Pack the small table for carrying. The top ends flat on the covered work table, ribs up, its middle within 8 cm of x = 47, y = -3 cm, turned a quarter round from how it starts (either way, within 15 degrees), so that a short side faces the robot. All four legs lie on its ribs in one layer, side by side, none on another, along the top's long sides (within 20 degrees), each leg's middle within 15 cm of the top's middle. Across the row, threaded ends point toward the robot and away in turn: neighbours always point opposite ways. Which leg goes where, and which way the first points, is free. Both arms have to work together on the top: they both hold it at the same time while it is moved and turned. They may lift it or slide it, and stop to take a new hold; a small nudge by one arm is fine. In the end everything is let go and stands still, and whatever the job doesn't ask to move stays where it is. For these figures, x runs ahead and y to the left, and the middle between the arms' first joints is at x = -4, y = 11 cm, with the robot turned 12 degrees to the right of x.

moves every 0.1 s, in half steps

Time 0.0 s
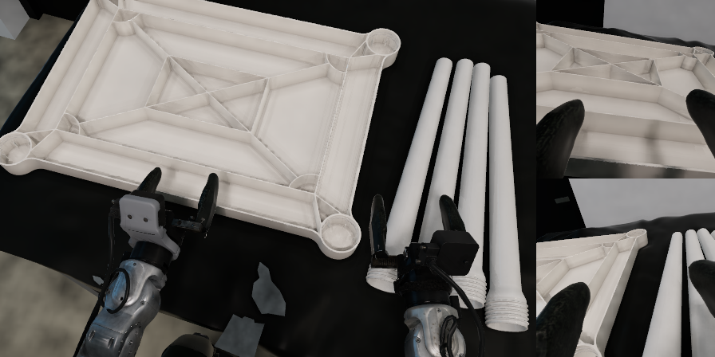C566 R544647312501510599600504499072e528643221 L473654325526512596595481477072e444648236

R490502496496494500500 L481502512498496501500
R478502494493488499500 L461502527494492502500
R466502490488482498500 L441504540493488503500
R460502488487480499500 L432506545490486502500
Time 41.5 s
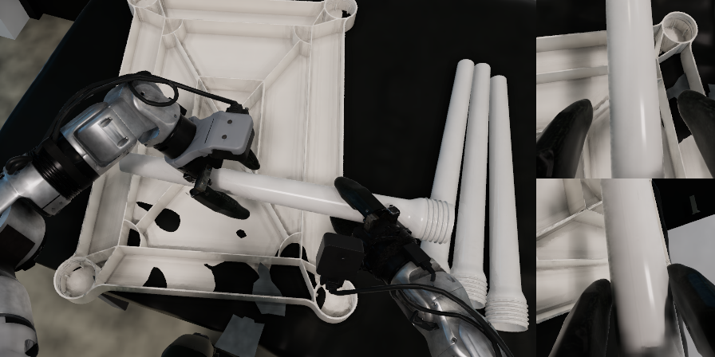C566 R520648312456538581510412547037e556619230 L496648311565573478479489403059e435613289

L496510500502500504460
L496510500502500504460
L496508500501500502460
L497506497501500502468
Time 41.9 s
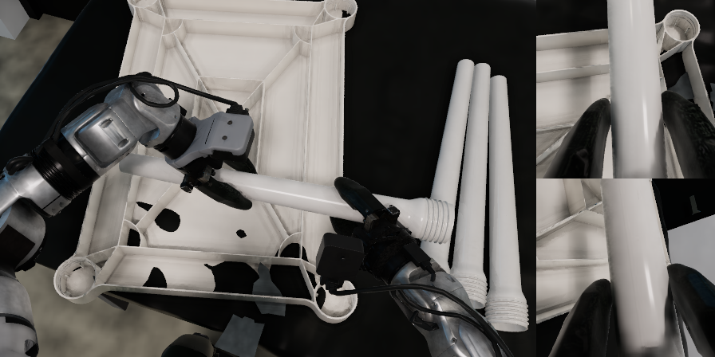C566 R520648312456538581510412547037e556619230 L496648311564573479479490403032e435613289

L497506497499500503468
L497506499499500503468
L497506499
L498504501
L498504501
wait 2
R501498502500500500527
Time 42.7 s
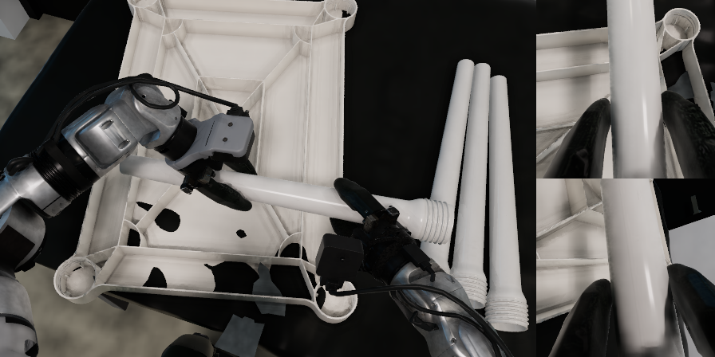C566 R520648312456539581510412547039e556619230 L496649311564574479479490403032e435613288

R501498502500500500527
R501500502500500500522
R501506497 L504492500
R501506497 L504490500
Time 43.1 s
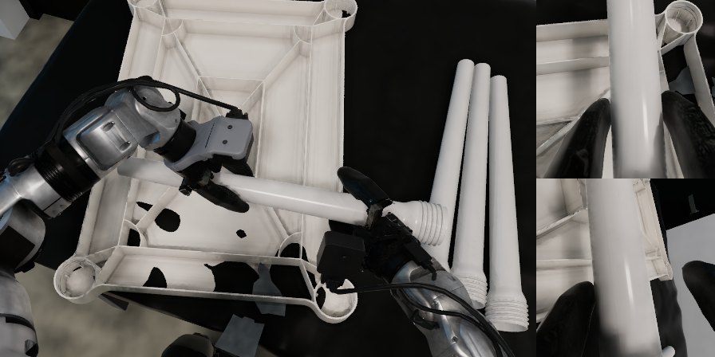C566 R520647312456538582510412546063e556619231 L495650311562575479480489403032e435613288

R498504496 L504490500
R499504498 L504492500
R494492476 L503494501
R491480456 L503496501
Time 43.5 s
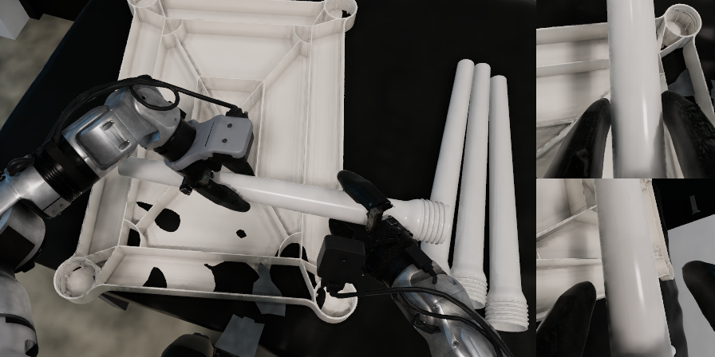C566 R520647310457539581510412547063e556618229 L495650311563574479480489403032e434613288

R494468444495502504500 L497496503501496497490
R500460444491506510500 L493498505500492496490
R518472464486512519500 L484500509500484494490
R531484487483516527500 L477502512497476493490
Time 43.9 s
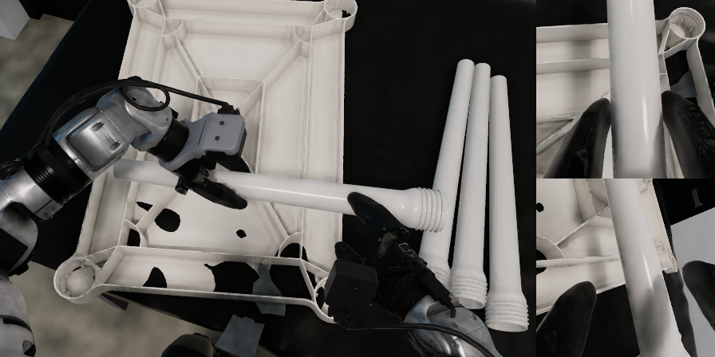C566 R522642301458541581518416552063e559613221 L494649312567573483486490402032e432613287

R542494502483518531500 L470502517495466489490
R549500503483520531500 L468500517496462484490
R547502504485522532484 L466498518498460486490
R547502504487524531484 L470494521500460485490
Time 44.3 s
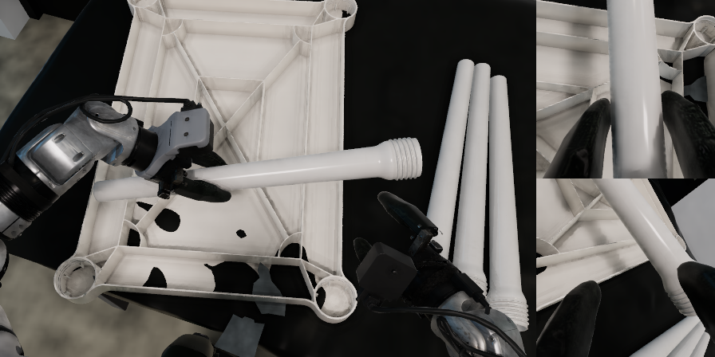C566 R529642302460542582539427556052e559613219 L488650316574567498509488401032e425615282

R544506506487528527491 L470492521499458487490
R542508507488530524500 L470494521500456489490
R541514509488532522500 L470494521500456494490
R539514510488534522500 L470496521500458496490
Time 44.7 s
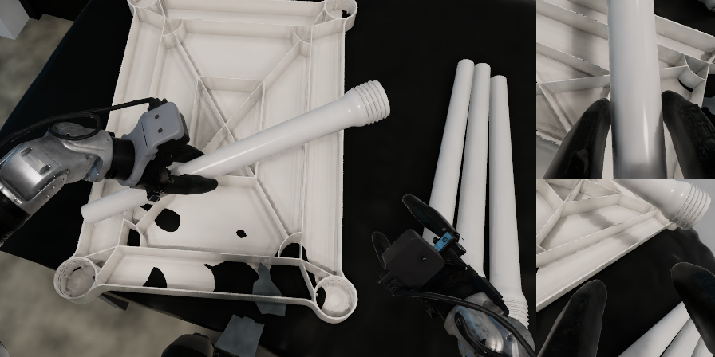C566 R536644303468542585559438553047e559613218 L482650321575564519535487407032e419616277

R539516510488534522500 L468496522501456497490
R538516508490534522500 L465498521499456498490
R536516509491534521500 L468496517499456498490
R539516510489536520500 L469496519499456498490
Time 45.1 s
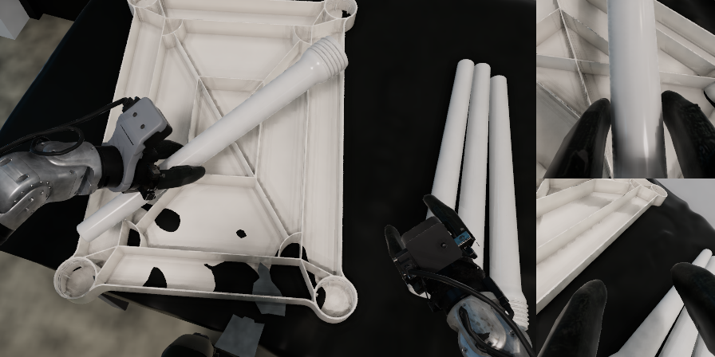C566 R542646305480544588575450542047e558615219 L476650325567563539559486420032e416617273

R536514509488536518500 L468498517498456501490
R532512510485536517500 L469498519496456502490
R529508512485534515500 L470502517494456500490
R528508510485534515500e492518523 L469504515494456500490e507530491
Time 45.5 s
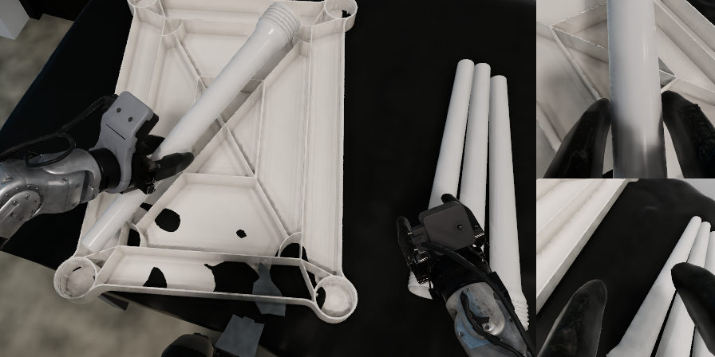C566 R547648307493550587588461529047e558617221 L471649330554564555578485440032e416619271

R528510510485534515500e491518525 L469506513494458502490e510532494
R530508509485536515500 L469506513493458503490
R531508511485536515500 L469508513493460505490
R529514507484534518500 L473514509491462504490
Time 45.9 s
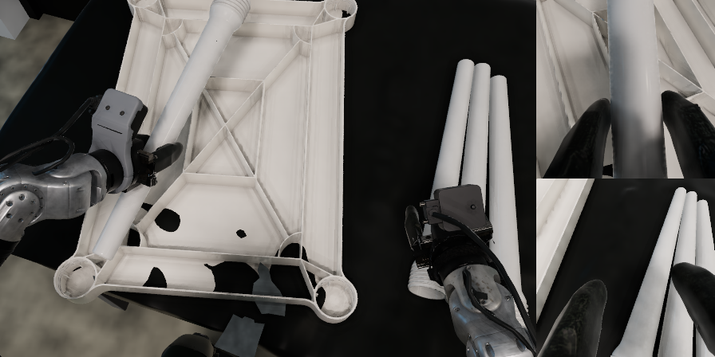C566 R551649310506557582595472513047e556620227 L466650333538567564591484462032e418624270

R529520507484534518500 L476512510492464501490
R529524507483534516500 L478512509492466501490
R526534511481532517500 L479514511494468500490
R525540509479530517500 L480518508494472500490
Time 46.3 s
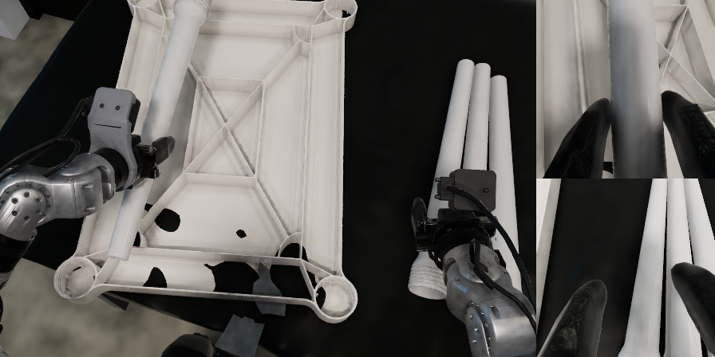C566 R556653312514565574599484496047e553621233 L462652335525569568597483482032e421627271

R524544510479530517500 L484540504494478502490
R521542509479528517500 L490554502496486502490e518532486
R517532504485520511500 L489548500498492505490e514528486
R516528502487516510500 L489542500500496504490
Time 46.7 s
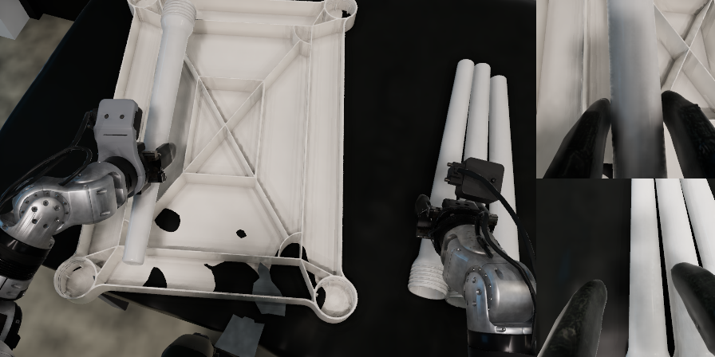C566 R559659314518574565598492482047e550622240 L461659336520571568598481491032e423632269

R510524504490514508500 L489536500
R507520506490512508500 L495538498
R506518504492510506500 L497532497
R506512504493508505500 L498528496
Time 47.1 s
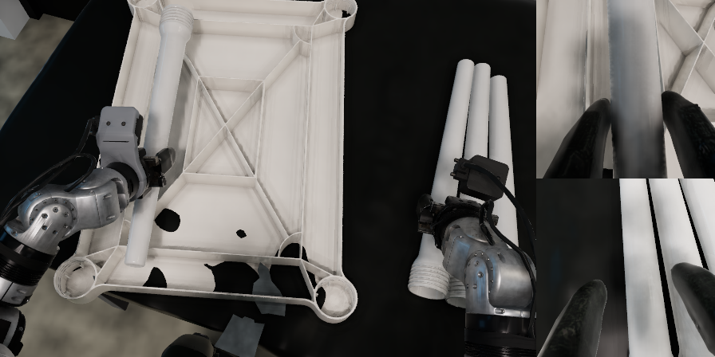C566 R560663314518578560597497475047e549622243 L461664336519571568598482492032e424633268

R504512505495506504500 L498526494
R502510506495506504500 L500526494
R501510508495506504500 L500526494
R503508507497506503500 L500524496
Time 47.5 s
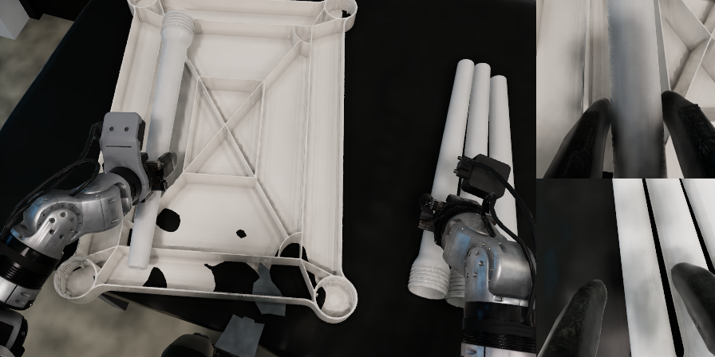C566 R561665315518581556595499470047e548621245 L461667336519571568598482492032e424634267

R502504506 L498518494
R500500504 L498514494
R498496505 L500510494
R498494505 L500508494
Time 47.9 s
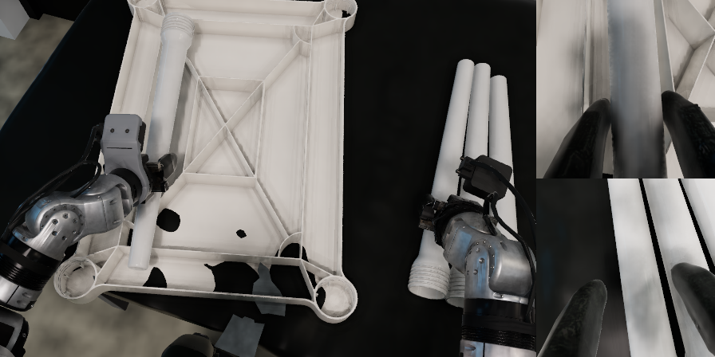C566 R561666315518581555595500468047e547621246 L460668336519571568598482492032e424634267

R498496505 L500508494
R498496505 L500508494
R498496505 L500506496
R497498503 L500506496
L500506496
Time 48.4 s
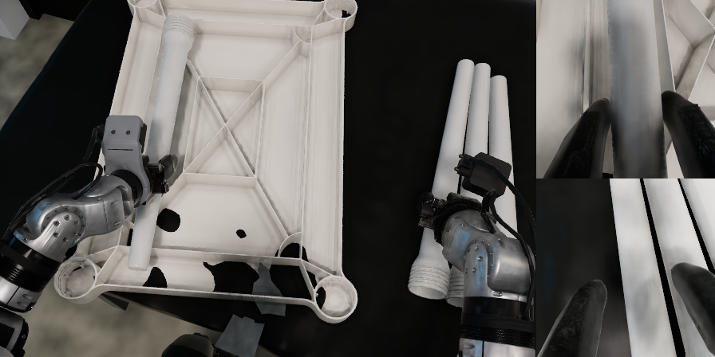C566 R561665315519581556595499469047e547621246 L460668336519570569598483491032e424634267

L500504496
L500504496
L498504496
L498504496
L499504498
L499504498
L499504498
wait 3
R499524498 L499502498498500501514
R499546498 L499502498500500500511
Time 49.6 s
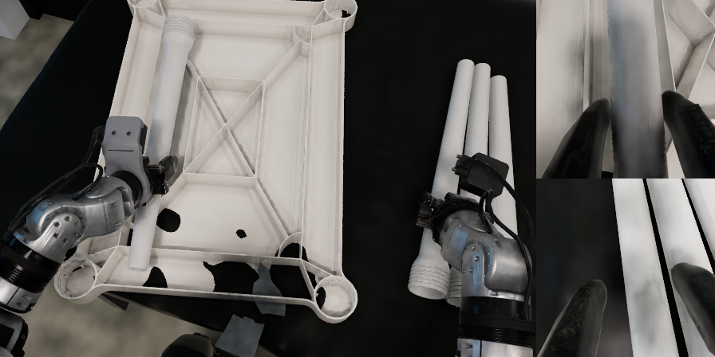C566 R561667316518581556595500469047e547621247 L460669335518572567598483491038e424634266

R500556496 L500500500500500500509
R504556494 L502488510
R505546496 L504488509
R504540494 L503490507
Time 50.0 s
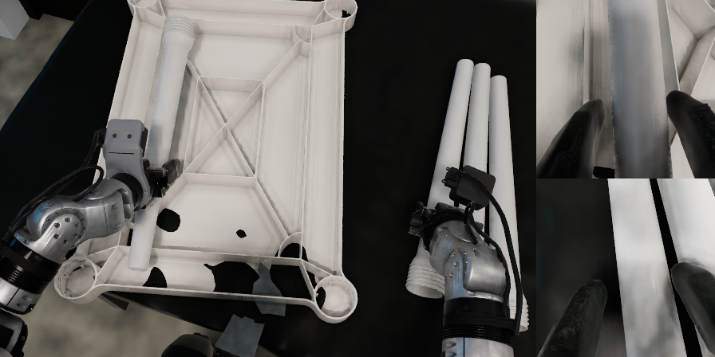C566 R561675316518581556595500469047e545623247 L460669335518572567598483491042e424634266

R504530494 L498472505
R504520494 L493456503
R504514494 L494448500504500500500
R502508495 L494454500
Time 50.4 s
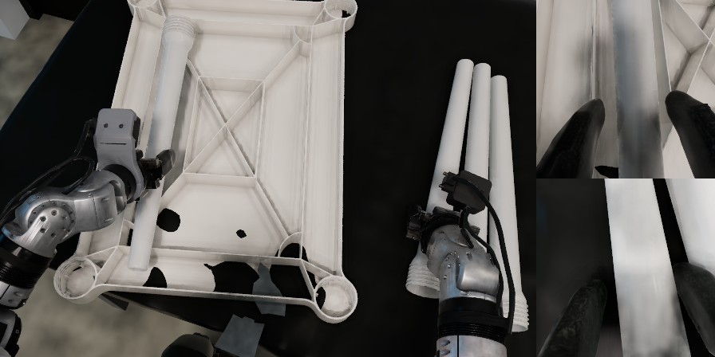C566 R561678316518580557595500469047e544624248 L459663336518570569598483491042e423633267

R502508495 L496460500506500500500
R502506495 L496468500
R502506495 L496474500504500500500
R502504495 L495482498503500501500
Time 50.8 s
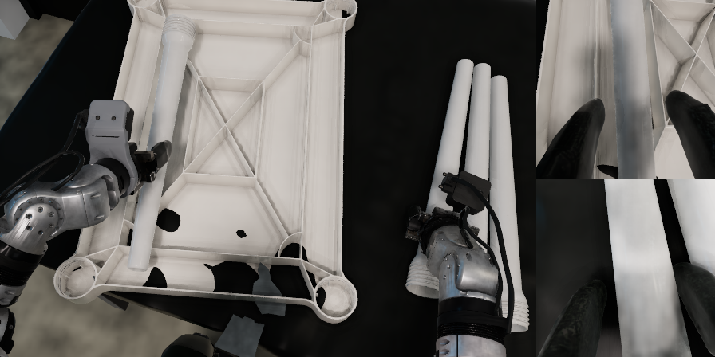C566 R561678316518581556595500469047e544624248 L459657336519568571598483491042e422631268

R502504495 L497486499
R500504496 L497488499502500499500
R501502497 L495488498
L493484499503500501500
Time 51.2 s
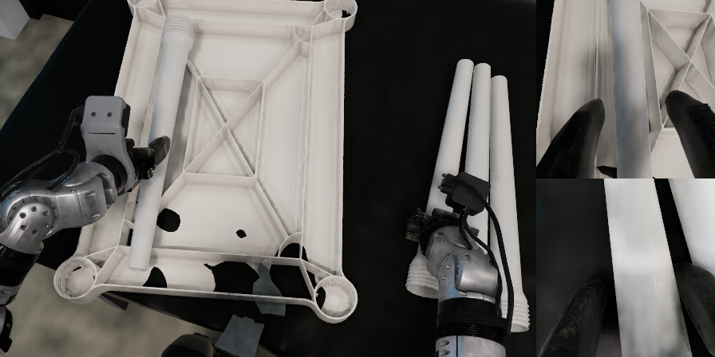C566 R561679315518581556595500469047e544624247 L459654336519566572598482491042e421631268

L495488498
R502502499498498501460 L497494497
R502502499498498501460
R502500499500498500464
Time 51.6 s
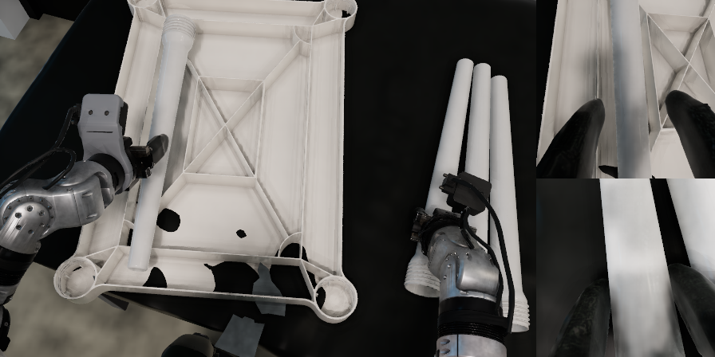C566 R561679315518581556595499470038e544624248 L459653336519566573598482490042e421630268

R499500498500500500464
R499500498500500500464
hold
hold
